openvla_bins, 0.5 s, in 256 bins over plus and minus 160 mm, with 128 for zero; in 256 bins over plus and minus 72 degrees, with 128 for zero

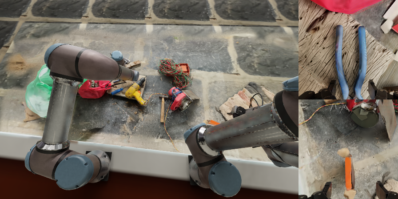R 503 133 820, -15 29 95, 42 -84 33, 80. L -237 -225 1177, -4 26 97, -43 -88 21, 61. Camera 1067, -1 -36 -93

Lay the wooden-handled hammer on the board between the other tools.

128 128 128 128 128 128 232 147 118 55 126 127 120 122
